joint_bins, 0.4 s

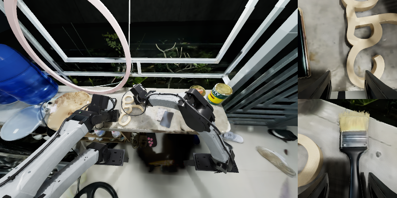R joints 53 136 101 -14 19 21, 401 144 33, 63 30 -72, 43 -90 0, 53. L joints -8 51 32 -43 -2 -7, 220 275 89, 48 -3 -88, -1 -100 3, 46. Camera -25 34 619, 57 5 -82, 5 -100 -3

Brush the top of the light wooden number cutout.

128 128 127 130 128 128 135 117 124 127 127 122 120 120
